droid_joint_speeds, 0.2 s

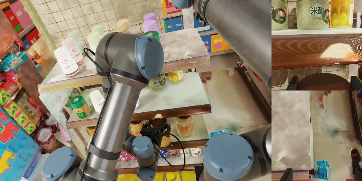R joints -72 -55 -112 -78 82 15, 378 -309 937, 47 -1 -88, 0 -100 2, 88. L joints -123 -141 -144 -80 245 -183, 376 -25 468, 99 -16 -5, -16 -99 1, 76. Camera -287 -150 1231, 75 22 -62, 8 -97 -24

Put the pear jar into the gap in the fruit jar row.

[0.00, 0.00, 0.00, 0.00, 0.00, 0.00, 0.00, 0.10, 0.00, 0.10, -0.11, 0.06, 0.03, 0.59]
